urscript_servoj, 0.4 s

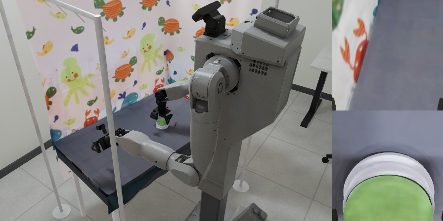R joints -30 -36 58 73 29 -30 66, 545 -221 41, -1 0 -100, 100 -1 -1, 90. L joints -6 9 1 -97 0 40 0, 597 303 165, 78 9 -62, 0 -99 -15, 89. Torso joints -135. Base. Camera -485 1162 1309, 48 -67 -56, -81 -58 0
servoj([-0.5317, -0.6280, 1.0147, 1.2786, 0.5141, -0.5160, 1.1540]) # right
rq_move(1) # right
servoj([-0.0998, 0.1607, 0.0157, -1.6870, 0.0047, 0.6945, 0.0023]) # left
rq_move(2) # left
set_torso([-0.135])
set_base([0.000, 0.000, 0.0000])

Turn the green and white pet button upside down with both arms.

servoj([-0.5280, -0.6141, 1.0164, 1.2520, 0.5141, -0.5050, 1.1388]) # right
rq_move(2) # right
set_base([0.000, 0.000, -0.0001])
